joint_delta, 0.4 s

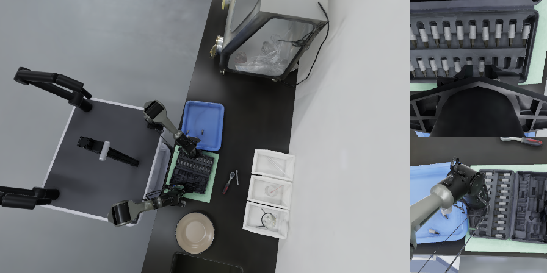R joints 29 103 -55 29 40 94, 267 -74 30, 3 35 -94, 100 5 5, 0. L joints -32 105 -67 -2 54 -115, 289 112 43, 4 -4 -100, -99 10 -4, 17. Camera 400 -88 1337, -4 25 -97, 98 20 1

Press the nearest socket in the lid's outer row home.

R503515505499494503500 L466438596601343583501
